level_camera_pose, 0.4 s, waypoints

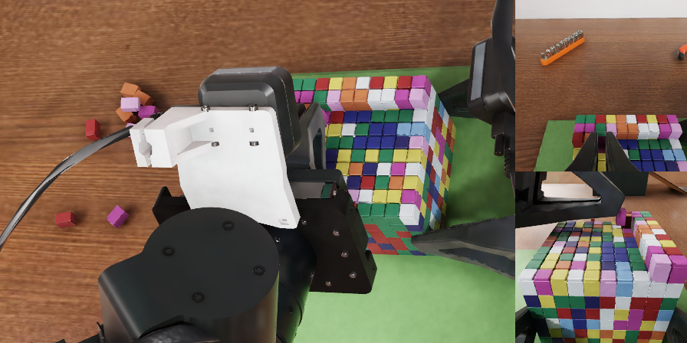R -151 670 336, -98 14 17, 17 0 99, 81. L -212 613 350, 17 32 93, 98 0 -18, 6. Camera 698, -33 83 44, 93 37 0
R462668334402514517517500599081 L447653337517532593598500482006

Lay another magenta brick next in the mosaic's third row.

R462667334402514517517500599078 L447654339516532593598500483003
